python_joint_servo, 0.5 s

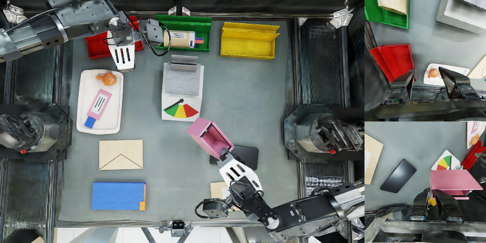R joints 31 0 21 -35 76 0, -55 -130 160, 51 23 -83, 58 62 53, 4. L joints 37 13 9 1 72 23, 234 172 89, -4 8 -100, -98 -20 2, 66. Camera -10 -1 705, 7 -2 -100, 0 -100 2
right.servo_j([0.538, -0.005, 0.372, -0.611, 1.321, -0.008])
right.gripper.move(0.004)
left.servo_j([0.653, 0.231, 0.164, 0.020, 1.259, 0.406])
left.gripper.move(0.066)

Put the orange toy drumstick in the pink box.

right.servo_j([0.472, 0.083, 0.267, -0.543, 1.296, -0.357])
right.gripper.move(0.000)
left.servo_j([0.616, 0.109, 0.352, 0.070, 1.328, 0.279])
